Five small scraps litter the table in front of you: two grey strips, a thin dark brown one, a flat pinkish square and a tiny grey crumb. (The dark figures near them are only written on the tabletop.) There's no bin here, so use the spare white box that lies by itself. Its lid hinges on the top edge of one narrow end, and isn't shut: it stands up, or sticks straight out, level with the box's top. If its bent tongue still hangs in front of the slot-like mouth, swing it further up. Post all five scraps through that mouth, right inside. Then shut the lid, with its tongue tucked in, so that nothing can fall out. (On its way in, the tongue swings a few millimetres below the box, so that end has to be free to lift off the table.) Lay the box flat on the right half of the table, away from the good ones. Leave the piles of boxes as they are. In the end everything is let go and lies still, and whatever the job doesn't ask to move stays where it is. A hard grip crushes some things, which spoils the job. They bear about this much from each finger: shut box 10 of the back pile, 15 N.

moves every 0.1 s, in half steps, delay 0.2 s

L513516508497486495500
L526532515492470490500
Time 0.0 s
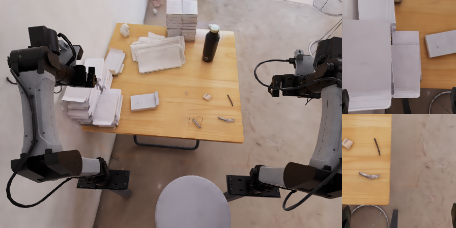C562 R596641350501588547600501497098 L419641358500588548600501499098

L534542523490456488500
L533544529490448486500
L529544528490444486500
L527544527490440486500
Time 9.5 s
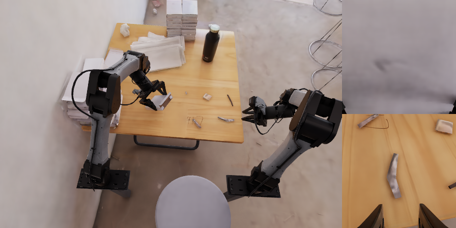C562 R582705359423561519523500597034 L487699371560570460553503585087

R475512504498500510500
R475512502499500508500
R478508500497500508500
R480504500496500509500
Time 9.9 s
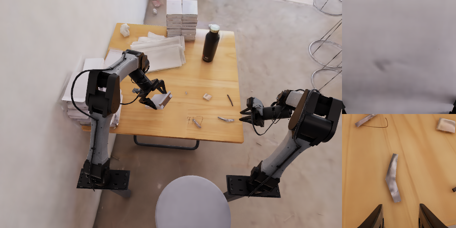C562 R581707360422560519523500597034 L487698372561569461553501585087

R484502501499500508500
R486500501499500508500
R486498501501500508500
R486498501501500508500
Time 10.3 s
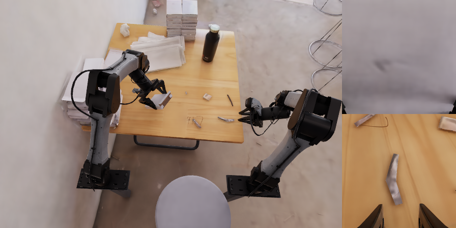C562 R580708360422560518524501597034 L487698372561569461553502585087

R488500500501500506500
R492500501
R496498501
hold
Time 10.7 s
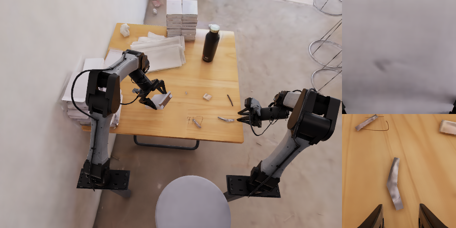C562 R578708360421558518524502597034 L487698372561569461553502585087

hold
hold
R491530496500496500500
R479558492
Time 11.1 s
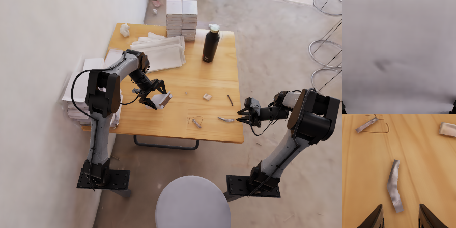C562 R578708360420557519524502597034 L487698372561569461553502585087

R478554488496496501500
R479536490494498501500
R484522501
R486516501
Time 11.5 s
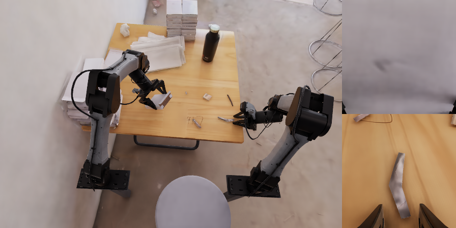C562 R575716359420557517522502598034 L487698372561569461553502585087

R489514496
R497514493494500499500
R499514494494500497500
R501514494495498495500
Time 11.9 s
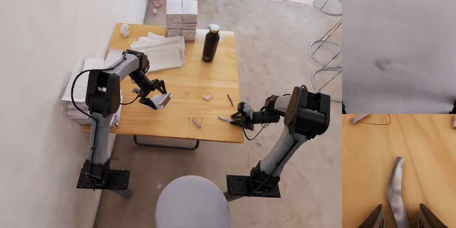C562 R573717360419556518522500598034 L487698372561569461553502585087

R503514492495498495500
R503514492495498493500
R505514495495498493500
R505514495495498493475
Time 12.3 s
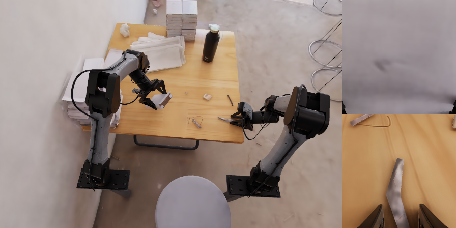C562 R572717360418555518522501597034 L487698372561569461553502585087

R505514495497498493475
R505512495497498493489
R505512495497498493500
R505496495496498491500
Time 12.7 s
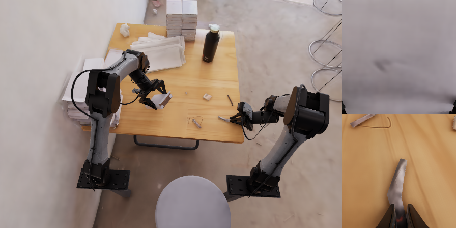C562 R572717360418554518522501597012 L487698372561569461553502585087

R505480497496498489500
R480446496498500489500
R455412502502500490500
R424388504497504483500
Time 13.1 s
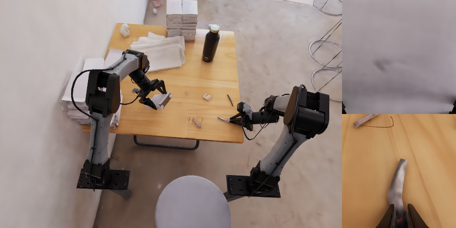C562 R572717359418555516522504598012 L487698372561569461553502585087

R407378507491508480500
R398386504482514474500
R399394506479520472500
R399392518481522468500
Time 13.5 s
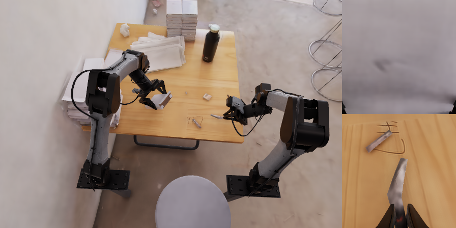C562 R559705357428569509516504599012 L487698372561569461553502585087

R401386520484524467500
R399384520488524467500
R398388522490524468500
R397398520485522469500
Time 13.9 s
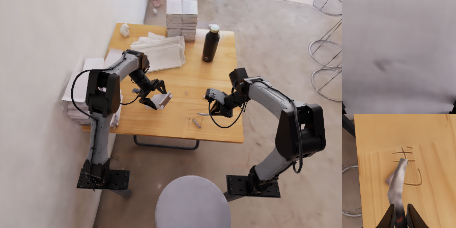C562 R543694356444583500519513597012 L487698372561569461553502585087

R397406520483522468500
R412428524492520478500
R432448528499518492500
R453464522500514498500
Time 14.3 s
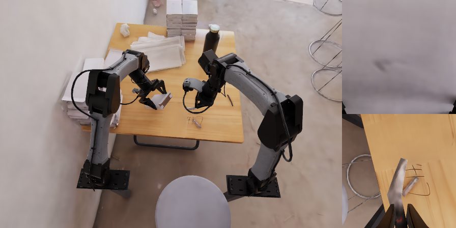C562 R523679357468594491528518594012 L487698372561569461553502585087

R463466515500510502500
R464466510501506504500
R466466506501504508500
R469466504501504508500
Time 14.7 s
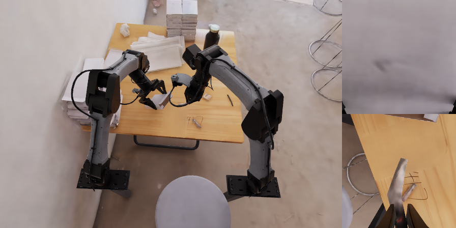C562 R516677360476597492535517592012 L487698372561569461553502585087

R473466503500504510500
R475472504500502510500
R475476504502502513500
R477478504502500513500
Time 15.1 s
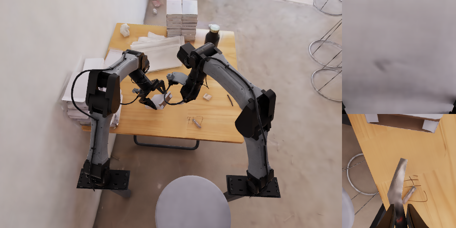C562 R513677361478597492537516592012 L487698372561569461553502585087

R480474500500500512500
R482472501502500513500
R484470499501500514500
R486468497501500514500
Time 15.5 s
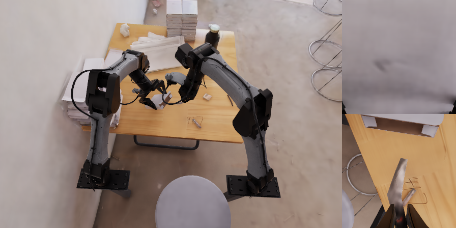C562 R512678362479597491537516592012 L487698372561569461553502585087

R487468495499500514500
R487468495499500514500
R487470495500500512500
R491476496500500510500
R495482495499500508500
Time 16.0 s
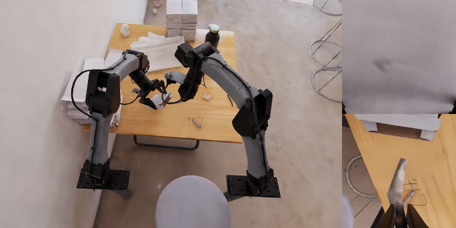C562 R511677363477597492537516592012 L487698372561569461553502585087

R497488495
R500488498
R502490500
R504490501
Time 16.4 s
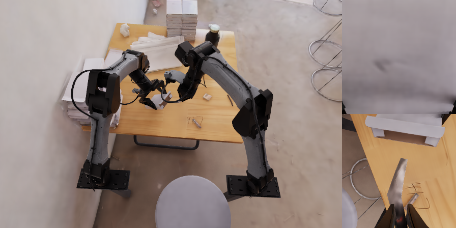C562 R510676362474596491536518591012 L487698372561569461553502585087

R504492503
R504492503
R502492502
R502494500
R502496500
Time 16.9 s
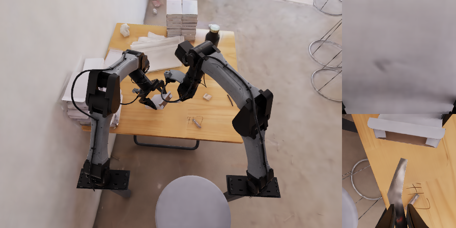C562 R510675362473596491536519592012 L487698372561569461553502585087

hold
hold
hold
hold
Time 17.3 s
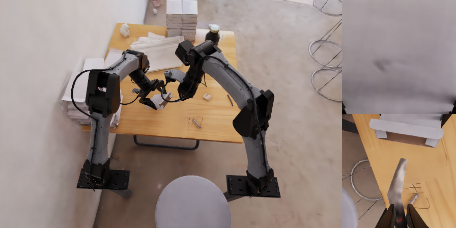C562 R510674362473596492536518592012 L487698372561569461553502585087

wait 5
R491510506502502502500
R482514509501502506500
R484518507501502506500
R487522502
R488522500494500501500
R488518498
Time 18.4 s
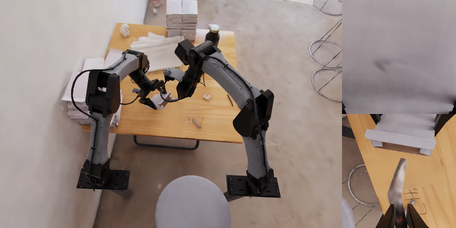C562 R508675364470595495536516592012 L487698372561569461553502585087

R488518500
R488518500
R488518500
R486518501
R486518501
R487520502
R487526502
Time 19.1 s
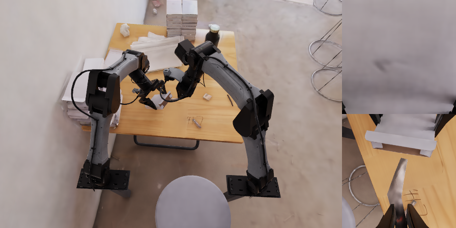C562 R507674364469595495536517592012 L487698372561569461553502585087

R485522503
R485514503
R485508505
R487504504
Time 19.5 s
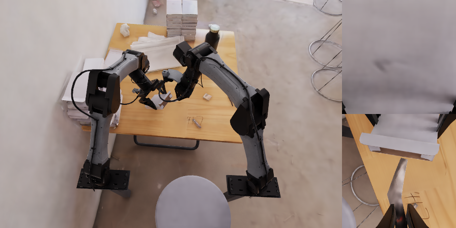C562 R506678365470595492537519591012 L487698372561569461553502585087

R491504502
R494502501
R494502501
R494502501
